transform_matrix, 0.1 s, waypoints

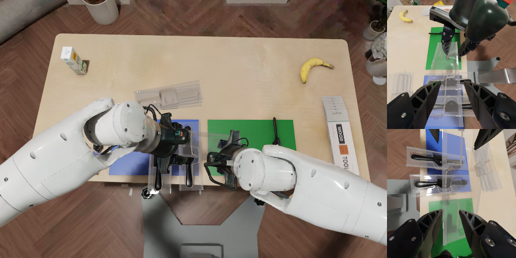R 439 -28 139, 29 32 -90, 95 -4 30, 31. L 435 79 201, 3 -46 -89, -100 -5 -1, 46. Camera 293 32 854, 29 3 -96, 7 -100 -1
right matrix: -0.056 0.954 0.294 0.439 0.945 -0.044 0.323 -0.028 0.322 0.296 -0.899 0.139; gripper: 0.031
left matrix: 0.045 -0.998 0.031 0.435 -0.885 -0.055 -0.462 0.079 0.463 -0.007 -0.886 0.201; gripper: 0.046

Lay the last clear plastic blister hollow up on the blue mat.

right matrix: -0.054 0.954 0.295 0.440 0.946 -0.046 0.322 -0.028 0.320 0.296 -0.900 0.139; gripper: 0.027
left matrix: 0.048 -0.999 0.026 0.434 -0.880 -0.054 -0.472 0.083 0.472 0.000 -0.881 0.191; gripper: 0.045
